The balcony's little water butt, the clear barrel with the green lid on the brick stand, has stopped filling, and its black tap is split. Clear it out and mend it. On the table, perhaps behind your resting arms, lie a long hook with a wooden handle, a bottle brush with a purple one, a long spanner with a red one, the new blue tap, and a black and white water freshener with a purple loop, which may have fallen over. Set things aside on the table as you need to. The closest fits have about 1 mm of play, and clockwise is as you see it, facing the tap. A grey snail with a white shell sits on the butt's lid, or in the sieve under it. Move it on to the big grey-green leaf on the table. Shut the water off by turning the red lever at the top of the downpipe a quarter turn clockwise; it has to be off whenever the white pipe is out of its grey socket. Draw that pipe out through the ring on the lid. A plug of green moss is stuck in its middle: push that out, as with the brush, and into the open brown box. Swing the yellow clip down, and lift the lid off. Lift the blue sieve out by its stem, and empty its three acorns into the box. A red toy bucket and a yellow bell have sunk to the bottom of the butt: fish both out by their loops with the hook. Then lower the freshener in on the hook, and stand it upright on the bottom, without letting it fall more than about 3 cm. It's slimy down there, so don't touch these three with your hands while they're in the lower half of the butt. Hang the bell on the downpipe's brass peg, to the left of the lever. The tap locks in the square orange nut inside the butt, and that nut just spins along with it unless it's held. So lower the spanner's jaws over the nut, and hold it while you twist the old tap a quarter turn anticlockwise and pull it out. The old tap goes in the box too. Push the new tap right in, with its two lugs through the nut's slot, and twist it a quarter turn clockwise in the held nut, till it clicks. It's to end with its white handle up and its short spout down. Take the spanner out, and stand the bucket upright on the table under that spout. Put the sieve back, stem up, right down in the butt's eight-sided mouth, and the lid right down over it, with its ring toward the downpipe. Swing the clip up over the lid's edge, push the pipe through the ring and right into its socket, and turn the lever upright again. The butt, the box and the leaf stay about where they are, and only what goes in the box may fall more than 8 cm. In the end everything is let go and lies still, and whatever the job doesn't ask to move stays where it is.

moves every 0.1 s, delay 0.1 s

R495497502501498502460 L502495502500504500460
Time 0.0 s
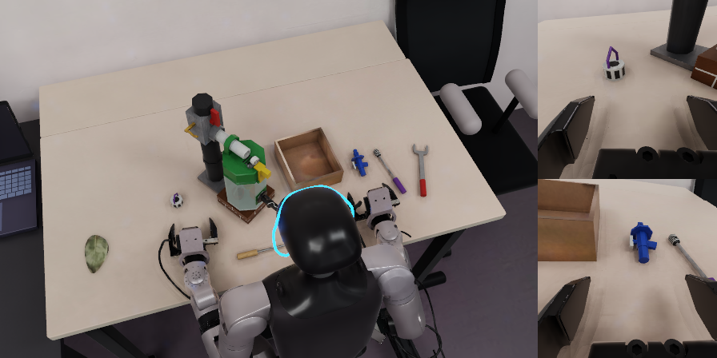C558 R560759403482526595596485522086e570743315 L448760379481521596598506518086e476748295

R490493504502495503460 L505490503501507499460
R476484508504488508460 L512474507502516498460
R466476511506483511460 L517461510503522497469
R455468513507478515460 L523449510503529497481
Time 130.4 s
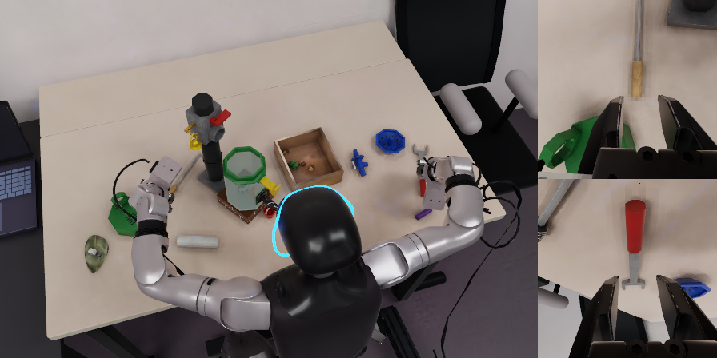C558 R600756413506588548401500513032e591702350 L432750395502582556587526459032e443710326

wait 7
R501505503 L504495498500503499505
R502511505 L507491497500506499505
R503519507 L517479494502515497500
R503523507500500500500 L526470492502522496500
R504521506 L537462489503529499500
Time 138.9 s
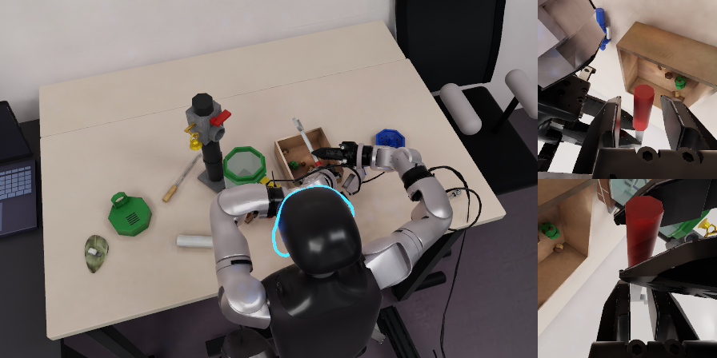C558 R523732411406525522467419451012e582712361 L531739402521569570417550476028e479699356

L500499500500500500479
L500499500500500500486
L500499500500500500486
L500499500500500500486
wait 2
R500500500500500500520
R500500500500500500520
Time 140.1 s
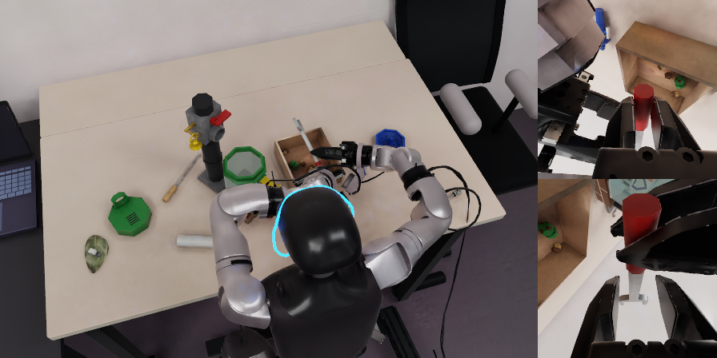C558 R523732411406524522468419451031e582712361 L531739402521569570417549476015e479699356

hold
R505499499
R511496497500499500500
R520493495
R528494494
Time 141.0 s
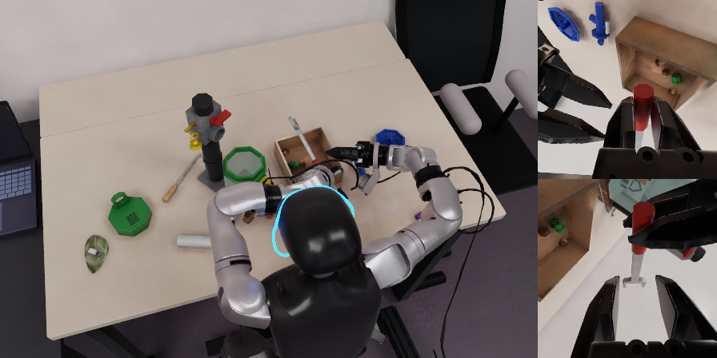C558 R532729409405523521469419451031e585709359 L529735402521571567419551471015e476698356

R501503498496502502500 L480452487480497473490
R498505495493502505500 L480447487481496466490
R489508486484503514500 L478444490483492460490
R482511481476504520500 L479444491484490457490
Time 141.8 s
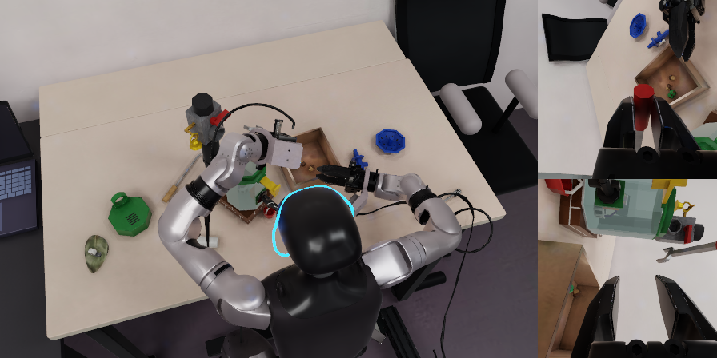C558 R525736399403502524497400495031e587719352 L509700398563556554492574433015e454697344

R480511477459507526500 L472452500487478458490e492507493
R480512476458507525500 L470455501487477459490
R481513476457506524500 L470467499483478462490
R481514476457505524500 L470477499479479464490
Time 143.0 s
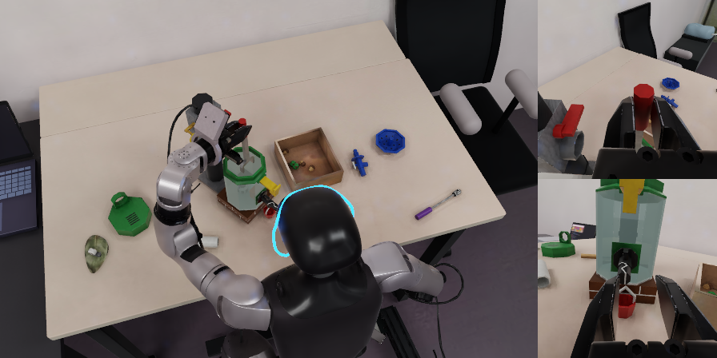C558 R506747383422485562563491577031e580738334 L486687398560526576579498438015e452706341

R495503492494499503500 L510529496502503501490
R496501493497498502500 L513528495501503501490
R497501492 L511524495
R497501493 L511522494
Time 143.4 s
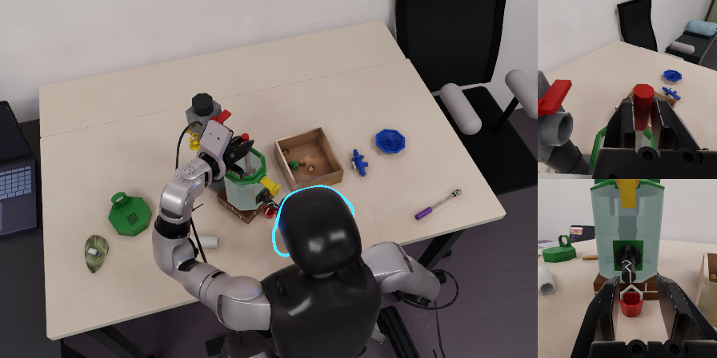C558 R505748382424487563564498577031e578740332 L487698397560527576579499438015e450714337

R497500493 L509515495
R498500493 L508512496
R497500492 L507507498
R497500492 L505504499
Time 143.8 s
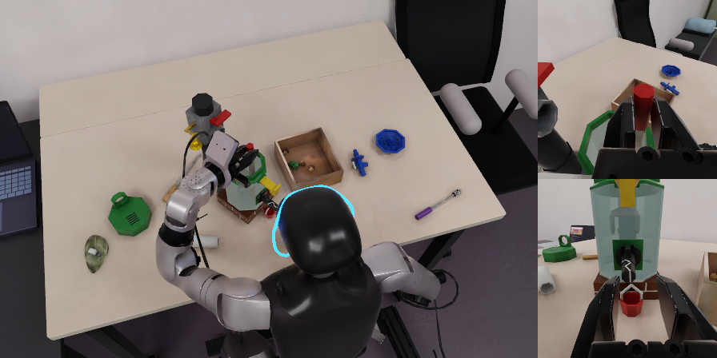C558 R505748382424487563564499577031e578740332 L489704396560526575578499438015e450719335

R497500492 L504502499
R497500492 L503503499
R497500492 L503503499
R497500493 L503503499
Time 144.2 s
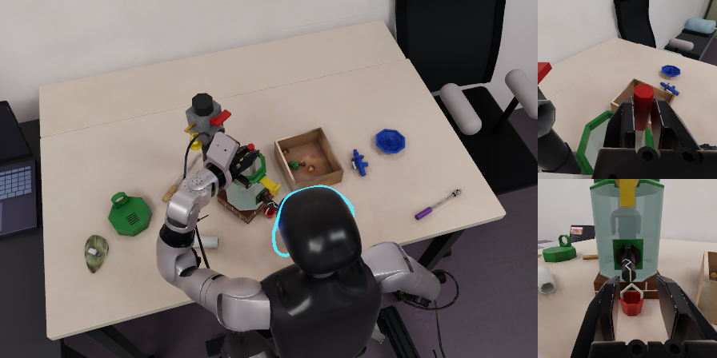C558 R505748382424487563564499577031e578740332 L489704396560526576578500438015e450719335

R498500495 L503503499
R499500497 L503503499
R499500498 L503503500
R499500498 L503503500
R499500498 L503503500
R499500498 L503503499
R499500498 L503503499
L503503499
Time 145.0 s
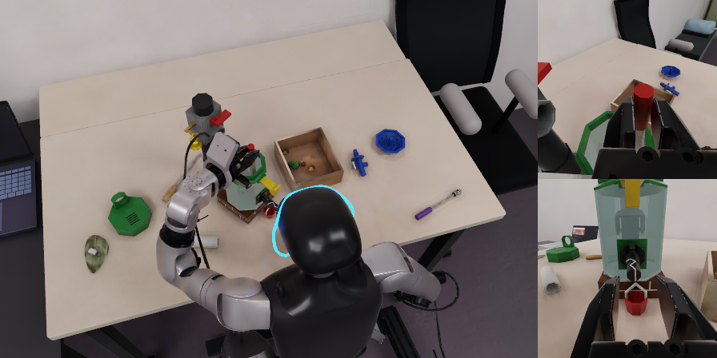C558 R505748381423487563563500578031e578740332 L489704396560526576578500438015e450720335

L503503499
L503503499
L502502500
L502502500
L502502500
L502502500
L502502500
L502502500
L502502500
L502502500
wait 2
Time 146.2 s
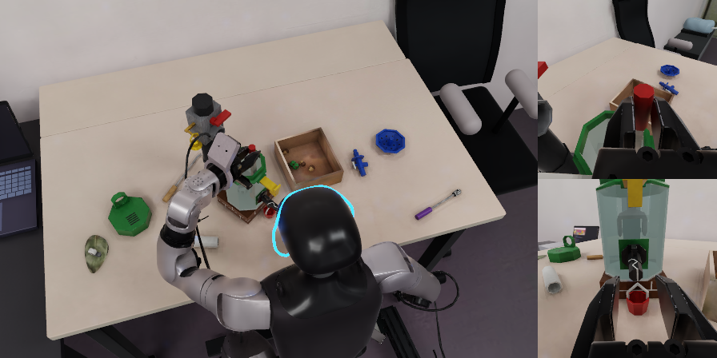C558 R505748381423487562563500578031e578740332 L490704395561526575578500437015e450720335

L501503500
L501505502500500501490
L501506502
L500507502
L500506501
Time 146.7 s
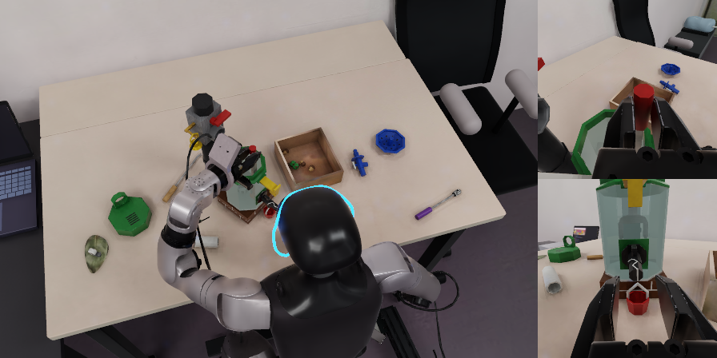C558 R505748380423487562563500578031e578740331 L490706396561527575578500437015e450721334

L500506501
L500506500
L500506500
L500506500
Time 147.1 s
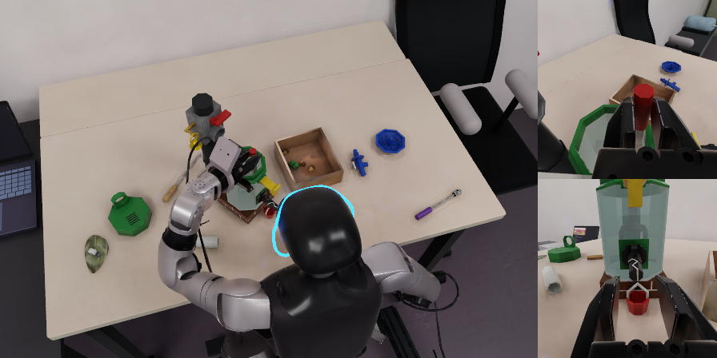C558 R505748380423487562563500578031e578740331 L490709396560527575578499437015e450722333

L500507501
L500506501
L500506500
L500506500
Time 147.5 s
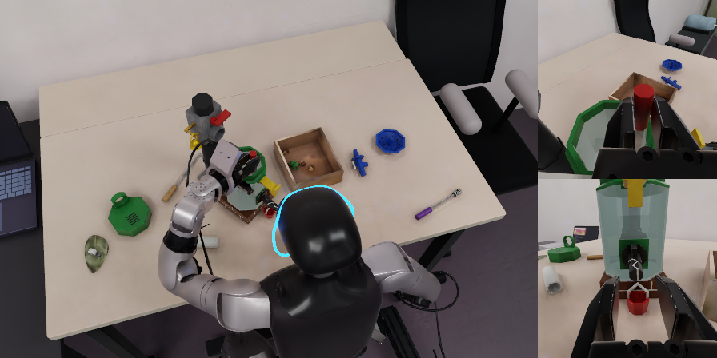C558 R505748380423487562563500578031e578740331 L490711396560527575578499437015e450724332

L500504500
hold
hold
hold
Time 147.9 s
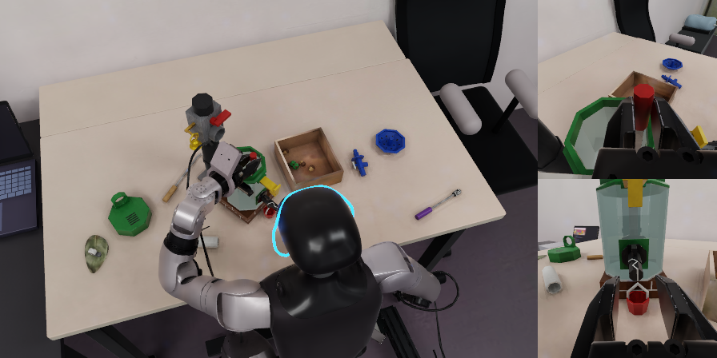C558 R505748380423487562563500578031e578740331 L490712396560526575578500437015e450725331

R498501501502500501500
R497501503503500502500
R495502505504500503500
R495503506505500503500
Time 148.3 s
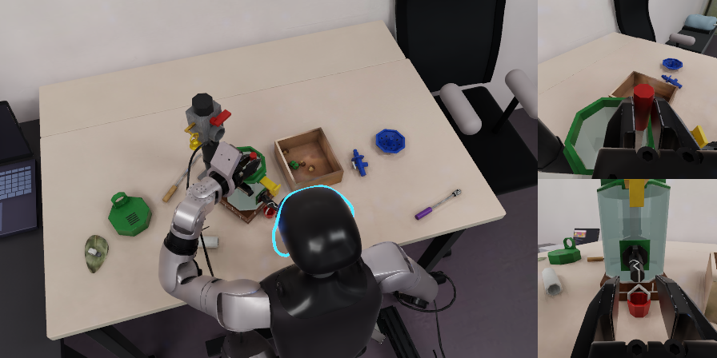C558 R504748381423485562563500578031e577741332 L490712396560526575578500437015e450725331

R494502506504500502500
R494501506503500501500
R494499506
R493499507
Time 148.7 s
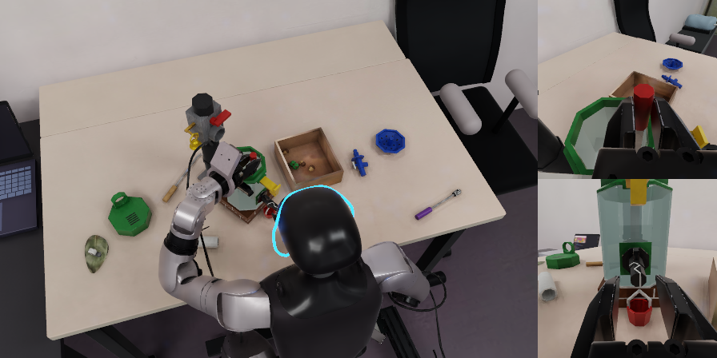C558 R501748383424480561563499578031e573743333 L490712396560526575578500437015e450725331

R493499507
R494500507
R497500505
R499501503
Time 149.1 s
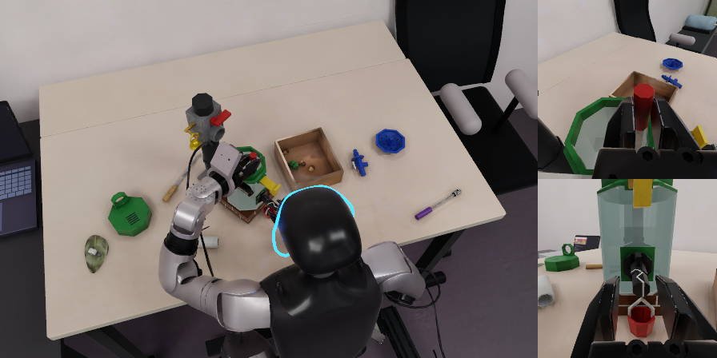C558 R499748384423479561562498578031e571743334 L490712396560526575578500437015e450725331

R500501503500500500469
R500500503500500500469
R500500502500500500483
R499500501500499499487
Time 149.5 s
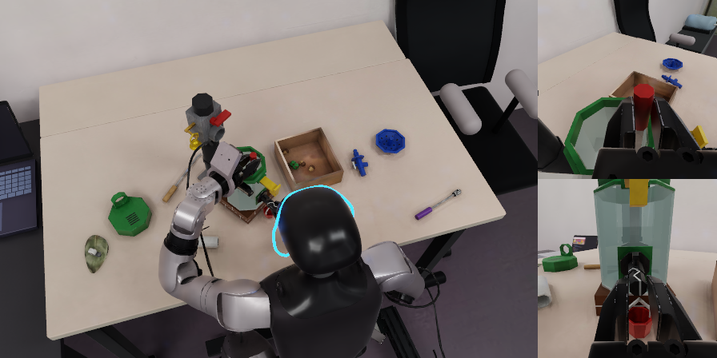C558 R499748385424479562563499578014e571744335 L490712396560526575578500437015e450725331

R499500501500499499487
R499500500500499500487
hold
hold
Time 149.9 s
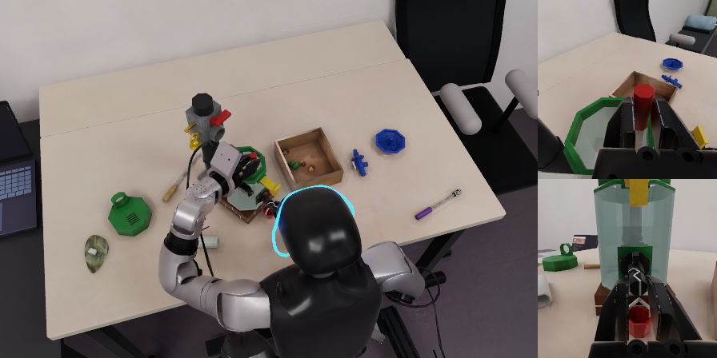C558 R499748385424479561563498578014e571743335 L490712396560526575578500437015e450725331

R498499500502500496490
R498499500505500493490
R498498500509500487490
R498498501512501483490
R498498500514501482490
